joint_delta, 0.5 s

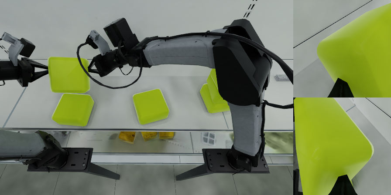R joints 53 121 92 -3 -30 12, 286 210 172, 5 89 -45, 86 -27 -44, 0. L joints 39 76 57 -61 53 74, 268 351 188, 58 -56 -59, -66 -74 6, 0. Camera -83 -3 565, 53 1 -85, 1 -100 -1

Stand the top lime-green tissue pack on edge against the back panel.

R504477323779657334500 L384565382838622573500
